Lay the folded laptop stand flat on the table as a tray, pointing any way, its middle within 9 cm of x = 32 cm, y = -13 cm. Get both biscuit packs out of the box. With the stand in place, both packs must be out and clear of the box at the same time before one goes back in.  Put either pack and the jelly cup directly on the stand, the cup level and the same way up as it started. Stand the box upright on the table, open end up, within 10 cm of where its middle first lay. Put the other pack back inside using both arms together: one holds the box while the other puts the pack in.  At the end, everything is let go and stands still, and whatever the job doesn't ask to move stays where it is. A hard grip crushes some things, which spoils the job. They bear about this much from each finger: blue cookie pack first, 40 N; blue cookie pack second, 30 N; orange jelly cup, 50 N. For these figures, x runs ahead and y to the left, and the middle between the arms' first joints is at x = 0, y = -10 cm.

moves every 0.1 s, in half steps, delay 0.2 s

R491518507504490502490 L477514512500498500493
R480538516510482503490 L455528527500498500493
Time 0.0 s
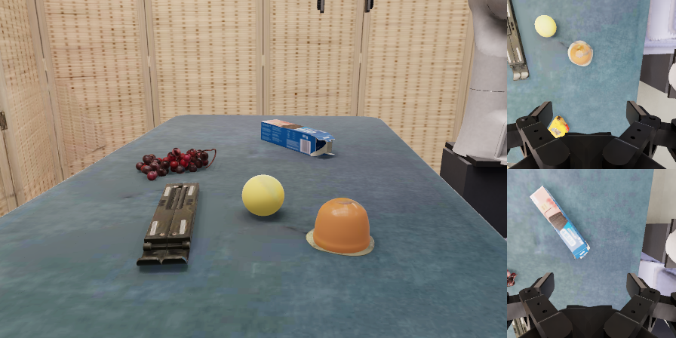C517 R551488476500600501600500494085e669403467 L540487351499600502600501494085e658403343

R463572530519466504491 L420550545500496498493
R452606541526454503500 L396570563500494496500
R445630546530446501500 L379584575499492492500
R443640546532442501500 L370590580501492490500
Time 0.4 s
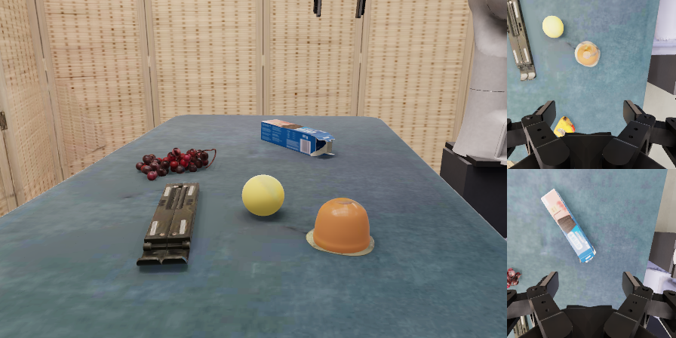C517 R546492479494600508600505506075e665402467 L533490354495600501600505495078e651400343

R441642547532440499500 L366592581501492490500
R439640549532438499500 L366590579501492492500
R448644542528446499500 L365588577501490492500
R455652535522454498500 L367586574501490494500
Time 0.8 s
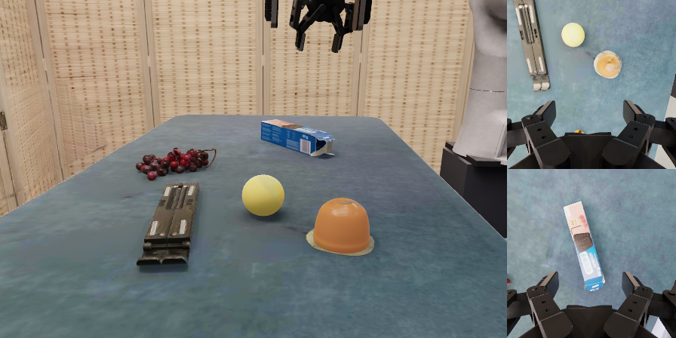C517 R537510486486596523594505535075e650397468 L516501365497600500600503498078e628396347

R474644519512472497500 L367586572501492494500
R487634505504486496500 L367586572499492494500
R494592499500494496500 L369588570498492496500
R490552497 L367588570498492496500
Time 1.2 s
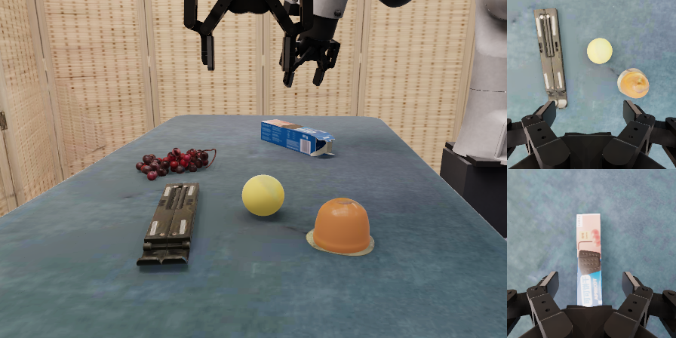C517 R533530491481594530585501552075e631395469 L498511375498600502600501502078e605398350

R486520498 L380604563498494496500
R486506499 L391620554498494498500
R492504499 L421624537
R496506500 L448622522
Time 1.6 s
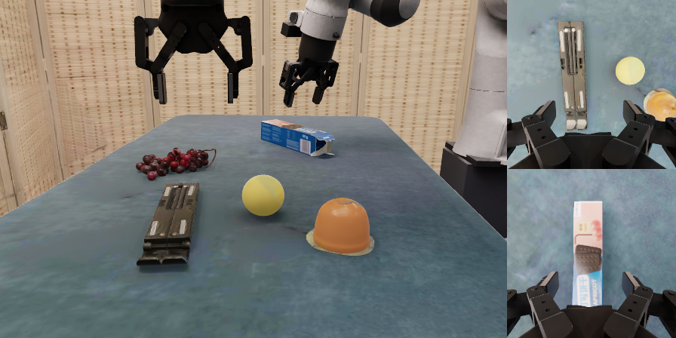C517 R532536491482594528585500553075e622396471 L482523385500600502600500505078e585406354

R498508500 L469586509
R498508500 L480548502
R498508500 L486518499
R498508500 L488504499
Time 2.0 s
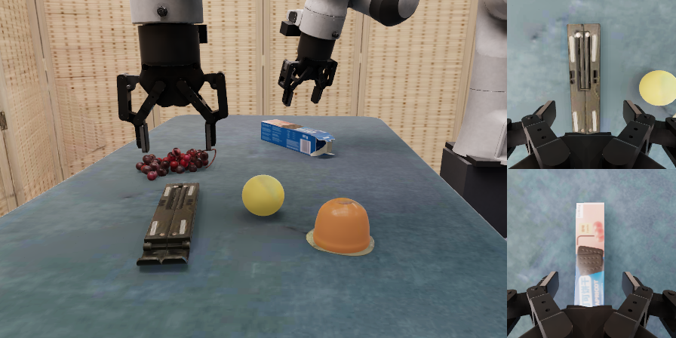C517 R532535491481594529585501553075e622396471 L478538388501600502600499506078e574413356

R498508500 L490502497
R498508500 L494506497
R498508500 L496508496
R498508500 L496508496
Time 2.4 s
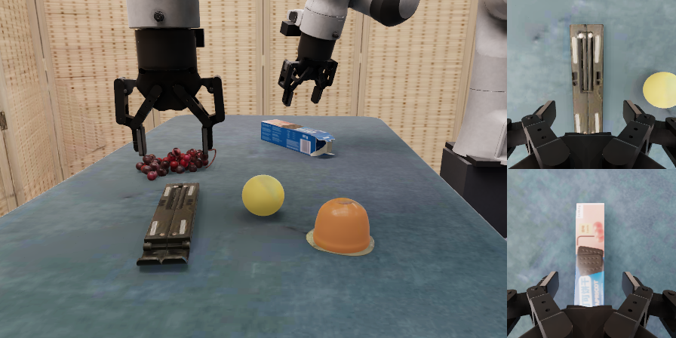C517 R532536491481594529585501553075e622396471 L477538388500600502600500506078e573414356

R496506500 L496508496
R496504500 L496508496
L496508496
L496508496
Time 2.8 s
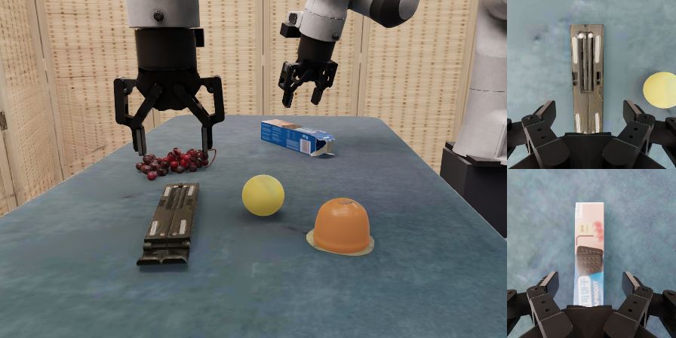C517 R532536491482594529585500553075e621396472 L477538388500600502600500506078e573414356

L496508498
L496508500
L496508500
L496506500
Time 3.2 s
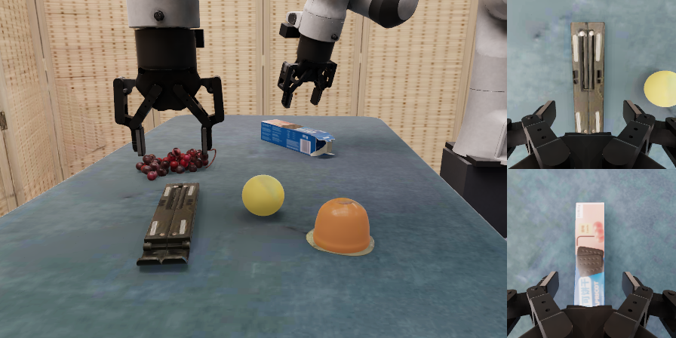C517 R531536491481594529585500553075e620396472 L476538387500600501600500507078e573414357

L496506500
L496502500
hold
hold
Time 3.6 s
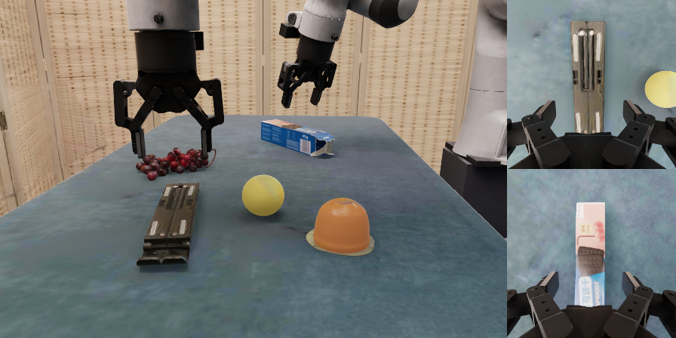C517 R531537491481594529585500553075e620396472 L476539387500600500600500507078e572414357

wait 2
R495528507 L500530500
R490554515 L500558498
R491554513 L500558498
R487564513 L500566500
R483562514 L500562500
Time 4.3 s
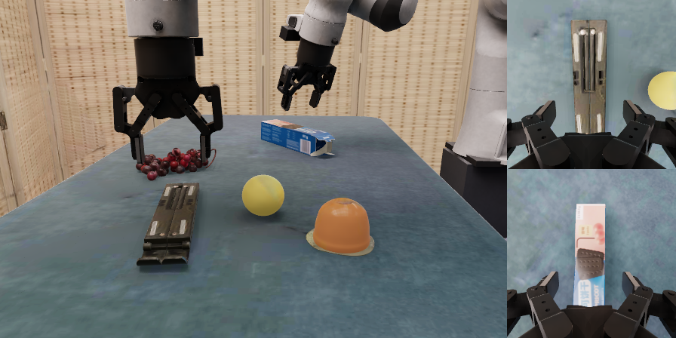C517 R531540492480593530584500554075e616397474 L476543387500600500600500507078e571416357

R484556516 L498554500
R486548516 L496542500
R485540514 L496534500
R487530513 L494526501
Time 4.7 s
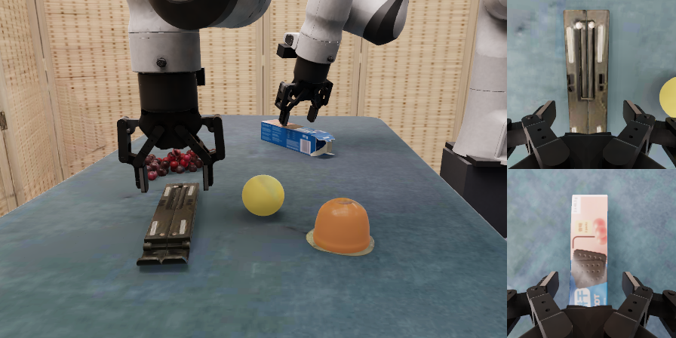C517 R530549494481594529584500554075e606401479 L476553387500600500600500506078e567420358

R487522511 L496522500
R491514509 L496516500
R491512507 L496516500
R493512507 L496516500
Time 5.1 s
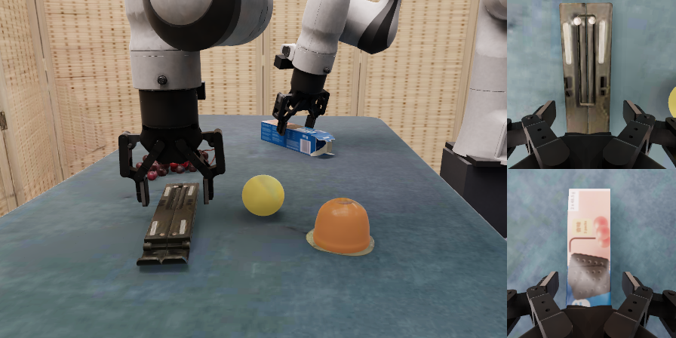C517 R529554495482594529585500553075e600403482 L476557387500600500600500506078e564422359

R491512509 L496518500
R491512509 L496518500
R493508507 L496512500
R492504505 L496506500
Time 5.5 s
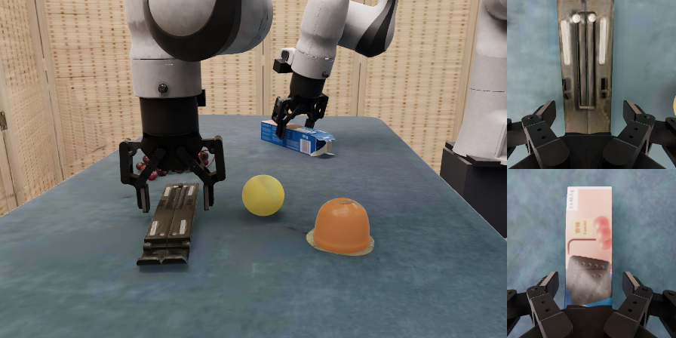C517 R528556496482594529585500553075e598404483 L476559387500600500600500506078e563423359

R494500503 L496502500
R494496503 L496498500
R494496503500500502460 L498498500500500500460
R496494502500500502460 L498500500500500500460
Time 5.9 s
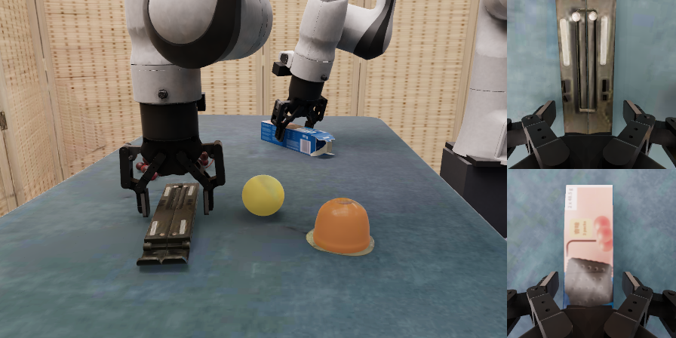C517 R528557496482594529585500553075e597405484 L476560387500600500600500506078e563424359

R496494502500500502460 L500500500500500500460
R496496502500500500473 L500500500500500500467
R496496502502500500482 L502502500500500500478
R496496502502500500483 L502502500500500500478
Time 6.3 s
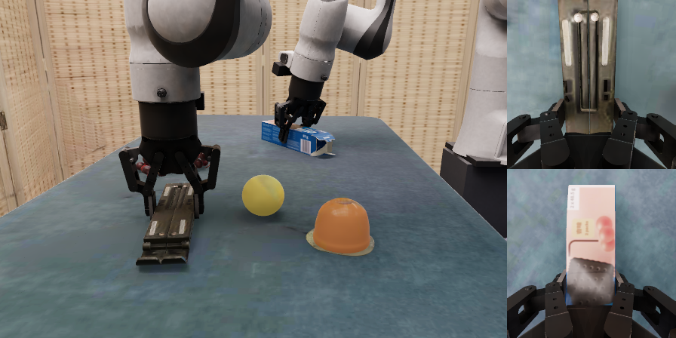C517 R528557496482594528585500553047e597405484 L476560387500600501600500506052e563424359

R496496502502500500483 L502502500500500500478
R496496502
R496496502
R496496502
R496496502
R496496502
R498496502
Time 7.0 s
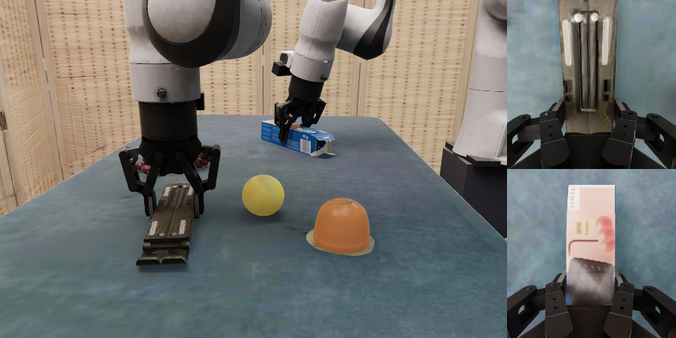C517 R528557496482594529584500554047e597405483 L476560387500600501600500506052e563424359

hold
hold
hold
L502468500
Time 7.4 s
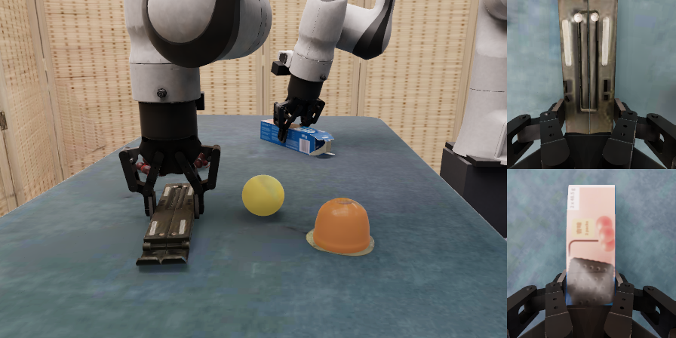C517 R527557497482594529584500554047e596405483 L476560387500600501600500506052e563423359

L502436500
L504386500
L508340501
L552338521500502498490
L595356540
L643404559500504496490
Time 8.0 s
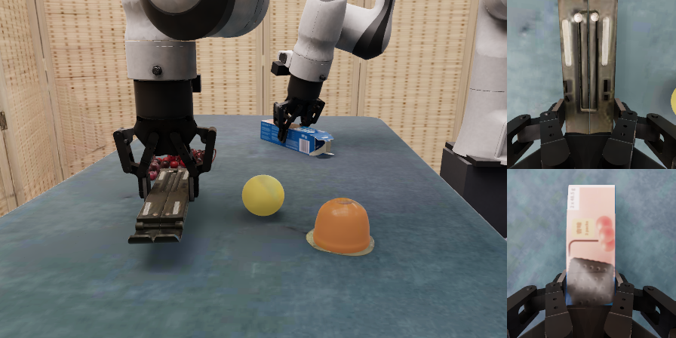C517 R527557497482594529585500553047e596405483 L474547388498600500600502506052e568418359

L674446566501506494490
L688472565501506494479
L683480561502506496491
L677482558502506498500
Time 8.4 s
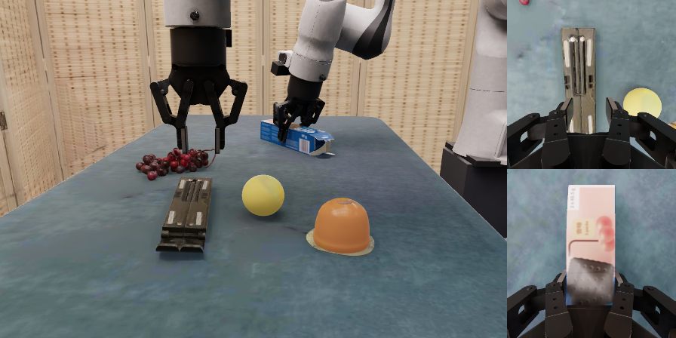C517 R527557497482594529584500553047e596405483 L491537399499600499600501503030e581409360

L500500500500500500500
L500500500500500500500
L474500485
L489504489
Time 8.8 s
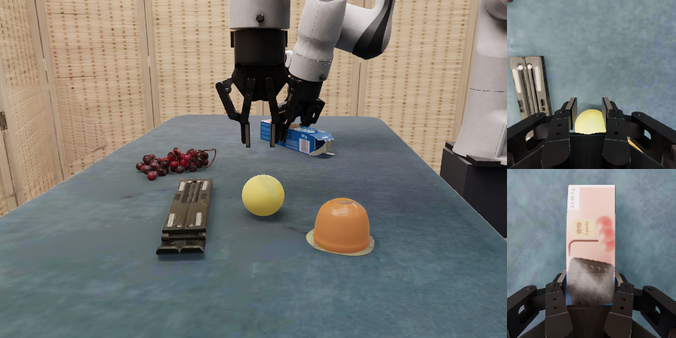C517 R527557497482594529584500553047e596405483 L505537406499600499600501501030e588405361

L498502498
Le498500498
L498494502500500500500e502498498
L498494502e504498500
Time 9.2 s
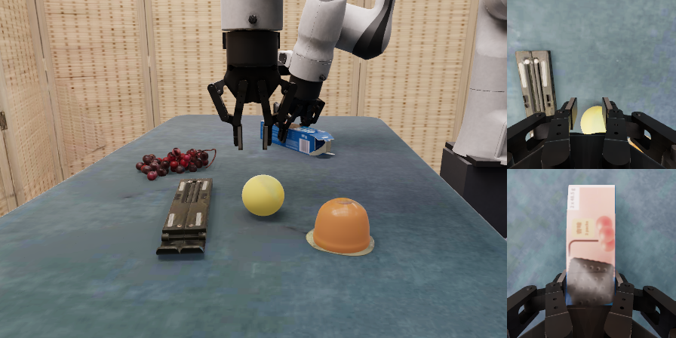C517 R527557497482594529584500553047e596405483 L504538405499600499600501502030e587406361

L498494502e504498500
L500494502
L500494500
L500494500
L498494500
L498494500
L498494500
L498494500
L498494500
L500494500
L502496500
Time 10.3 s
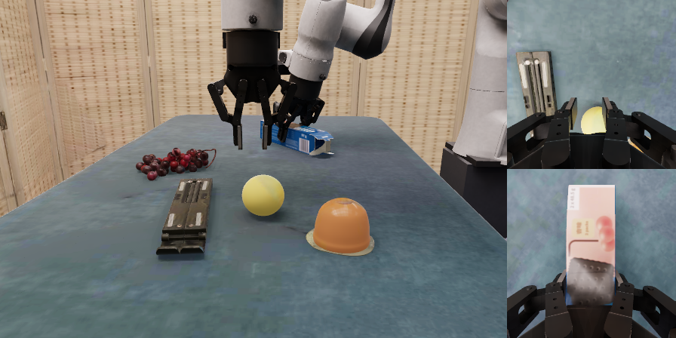C517 R527557497482594529584500553047e597405483 L503538406499600499600501502030e587406361

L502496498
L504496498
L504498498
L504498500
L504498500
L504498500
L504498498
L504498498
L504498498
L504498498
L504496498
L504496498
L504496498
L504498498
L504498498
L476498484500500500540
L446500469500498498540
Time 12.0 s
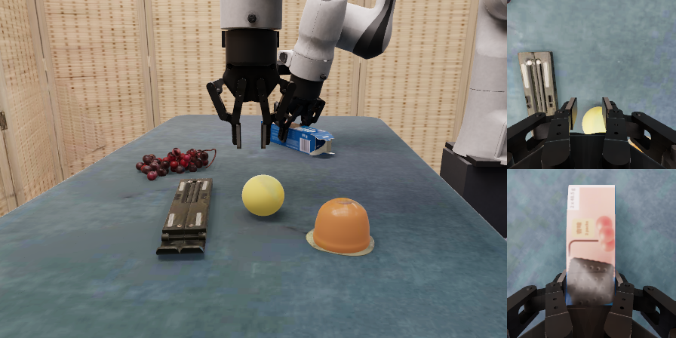C517 R528557497482594529585500553047e597405483 L503538406499600499600501502030e587406361

L408504449502498498540
L381512436502498496531
L381518438504498496519
L392522449503500494508
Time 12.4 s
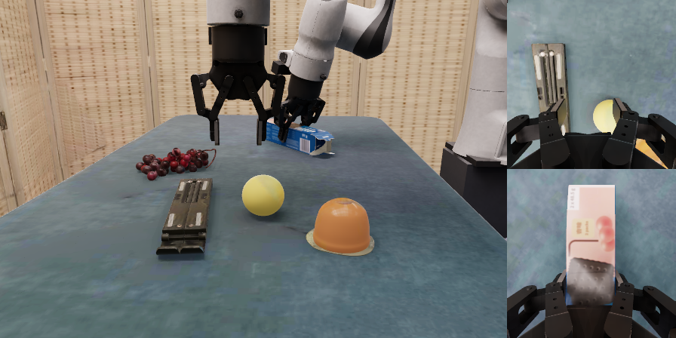C517 R528557497482594529585500553047e597405483 L494536400498600499600502505066e583407360

L431520475503502494500
L463514496503502494500
L487508509504504496500
L499502510504504496500
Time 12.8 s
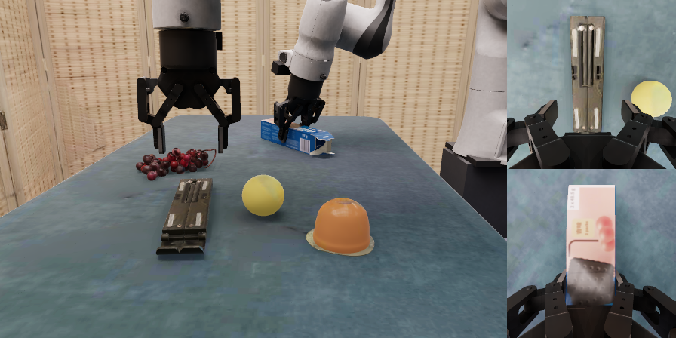C517 R528557497482594529584500553047e597405483 L481539392498600498600502507074e576412359

L503498510504504496500
L503498508504504496500
L503498508504504498500
L503498508504504498500
L503498508504504498500
L503498508504504498500
L503498508504504498500
L503498508504504498500
L503498508
